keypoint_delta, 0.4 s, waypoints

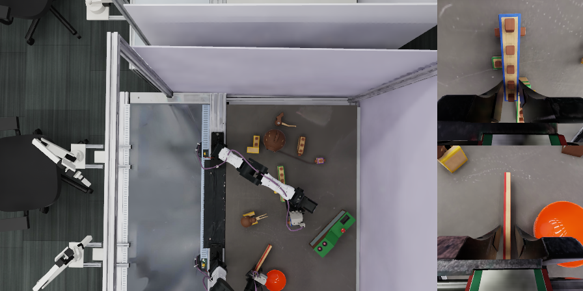R 162 1982 -617, 43 54 73, 87 -2 -50, 34. L 337 1952 -268, 3 87 -49, -100 -2 -9, 31. Camera 2009, -3 100 2, 100 3 0

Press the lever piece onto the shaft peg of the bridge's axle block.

R501506507509492502500492505 L499500500529502505467501500
